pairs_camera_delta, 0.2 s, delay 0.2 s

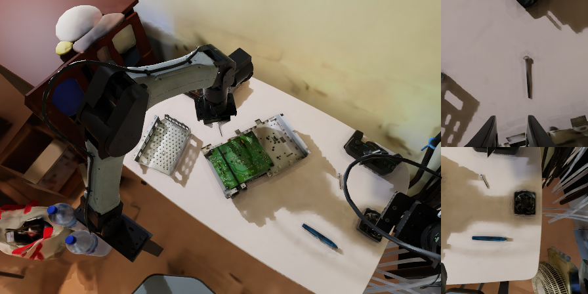R 315 130 470, 24 4 97, 85 48 -24, 98. L -16 -69 832, -3 42 91, 98 -15 10, 24. Camera 789, 0 -43 -90

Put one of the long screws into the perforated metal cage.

L: position x=+11 y=+5 z=+16 rotation rx=-1.0 ry=-0.4 rz=-3.0 grip=-1
